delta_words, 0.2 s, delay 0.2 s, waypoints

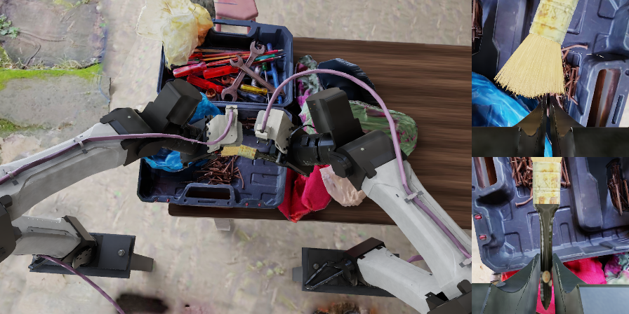R 102 727 240, -64 74 21, 29 -2 96, 12. L -38 759 261, 70 72 4, 6 -1 -100, 2. Camera 884, 1 95 32, 100 -1 0

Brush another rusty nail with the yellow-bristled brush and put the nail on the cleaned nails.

R right 1 down 19 near 5 tipnear 2 tipright 1 close 12 L right 0 tipaway 0 close 2
